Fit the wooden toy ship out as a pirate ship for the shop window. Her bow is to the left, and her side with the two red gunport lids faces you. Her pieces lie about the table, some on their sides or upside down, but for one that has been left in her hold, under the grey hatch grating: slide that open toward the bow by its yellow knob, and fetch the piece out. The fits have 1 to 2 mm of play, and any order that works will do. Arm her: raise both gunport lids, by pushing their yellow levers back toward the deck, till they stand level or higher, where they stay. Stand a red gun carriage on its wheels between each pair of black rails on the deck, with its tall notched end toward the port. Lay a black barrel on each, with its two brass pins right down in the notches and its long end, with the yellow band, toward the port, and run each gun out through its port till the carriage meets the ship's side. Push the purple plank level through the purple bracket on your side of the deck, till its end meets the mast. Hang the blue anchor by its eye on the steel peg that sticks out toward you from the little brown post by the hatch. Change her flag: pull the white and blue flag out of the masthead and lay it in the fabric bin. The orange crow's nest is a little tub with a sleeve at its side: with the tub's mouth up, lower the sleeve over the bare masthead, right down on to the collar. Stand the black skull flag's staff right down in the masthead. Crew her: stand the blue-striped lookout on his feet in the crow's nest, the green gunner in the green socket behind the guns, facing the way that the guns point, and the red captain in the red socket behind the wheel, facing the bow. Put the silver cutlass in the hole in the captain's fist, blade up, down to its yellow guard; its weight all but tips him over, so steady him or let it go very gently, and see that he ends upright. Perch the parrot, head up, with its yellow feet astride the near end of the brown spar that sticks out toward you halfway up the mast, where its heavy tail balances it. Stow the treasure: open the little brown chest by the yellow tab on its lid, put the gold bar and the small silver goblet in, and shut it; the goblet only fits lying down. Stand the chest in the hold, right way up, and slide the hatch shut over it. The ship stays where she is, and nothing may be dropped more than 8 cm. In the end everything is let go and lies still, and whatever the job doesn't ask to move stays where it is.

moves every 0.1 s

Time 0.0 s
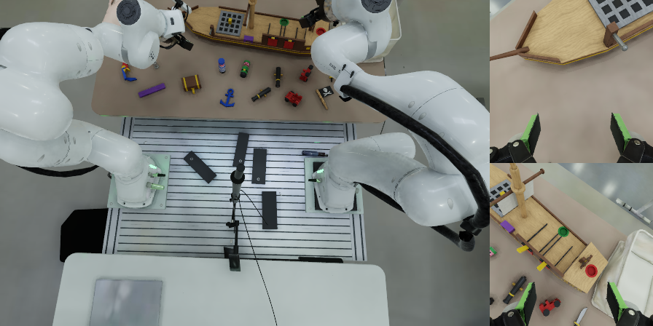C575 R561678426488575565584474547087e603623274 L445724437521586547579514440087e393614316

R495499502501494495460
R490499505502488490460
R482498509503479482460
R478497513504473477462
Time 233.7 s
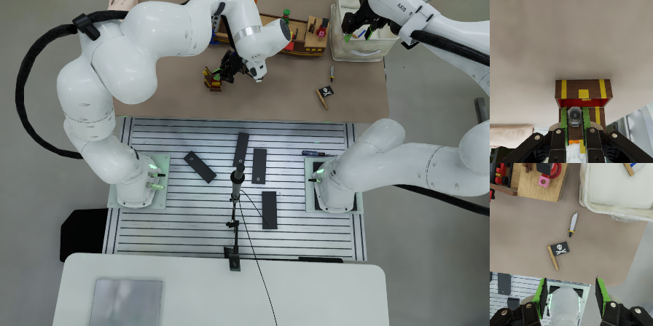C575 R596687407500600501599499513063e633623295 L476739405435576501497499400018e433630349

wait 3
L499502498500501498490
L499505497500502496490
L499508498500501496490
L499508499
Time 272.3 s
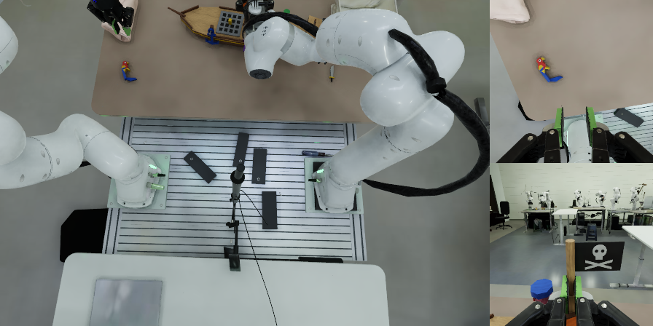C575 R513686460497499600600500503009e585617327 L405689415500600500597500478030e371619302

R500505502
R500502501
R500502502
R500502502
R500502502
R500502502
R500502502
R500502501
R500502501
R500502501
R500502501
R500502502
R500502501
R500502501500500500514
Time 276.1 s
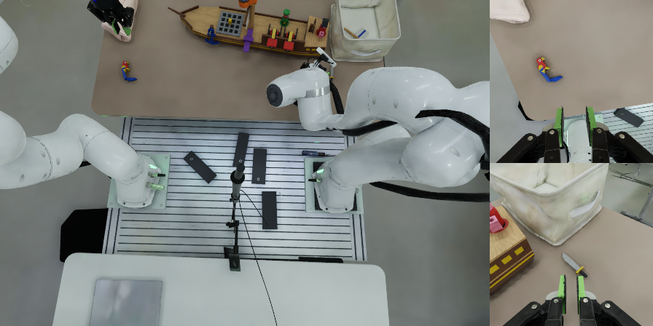C575 R583728401567550555563501422015e600615298 L405689415500600500597500478030e371619302

R520522496499506498500
R514521504
R510517506
R505507504
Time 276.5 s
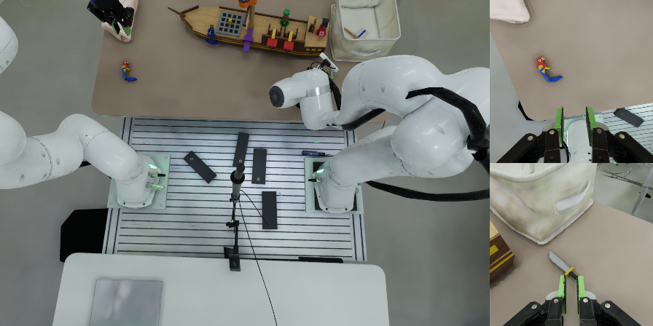C575 R589736401570549552560500420015e596615304 L405689415500600500597500478030e371619302

R502502502
hold
hold
R500499500500500500534
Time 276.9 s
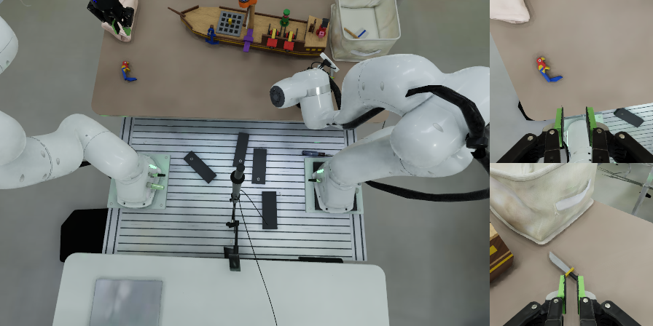C575 R589736402570549552560500420015e596615305 L405689415500600500597500478030e371619302

R500499500500500500534
R505505504499499500531
R510511508498499500522
R513516510499499500513
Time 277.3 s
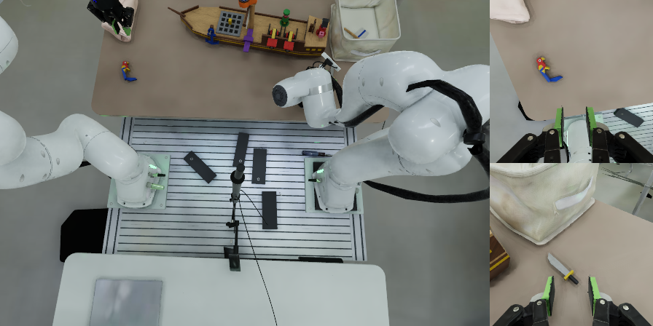C575 R592739403569550552561499421047e596615307 L405689415500600500597500478030e371619302

R511516510
R508513507
R508511507
R505507506
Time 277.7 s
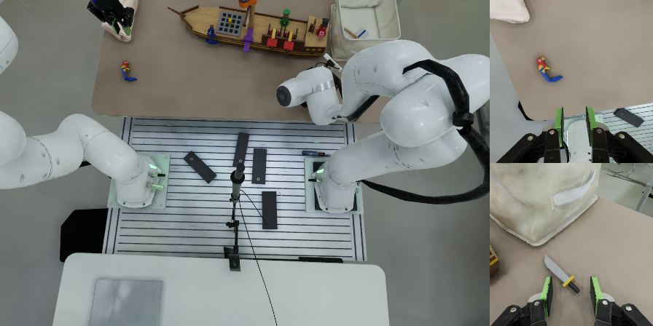C575 R595744406569550553561499421050e593615314 L405689415500600500597500478030e371619302

R504506504
R502503502
hold
hold
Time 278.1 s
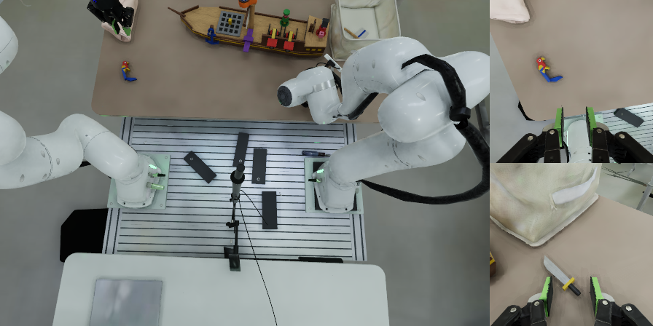C575 R596745407569550553561499421050e593615315 L405689415500600500597500478030e371619302

hold
R500500500500500500460
R500500500500500500460
R500500500500500500460
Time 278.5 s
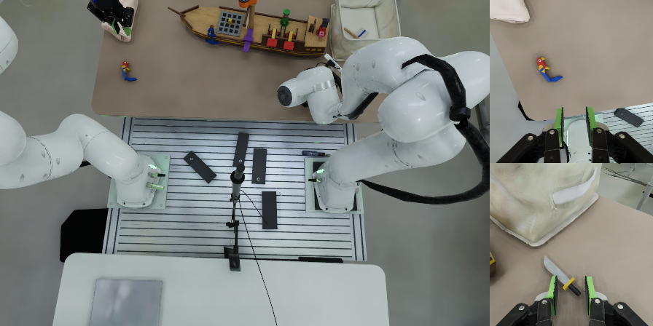C575 R596745407569550553561499421032e593615315 L405689415500600500597500478030e371619302

R500500500500500500464
R500500500500500500474
R500500500500500500483
R499489500500500500487
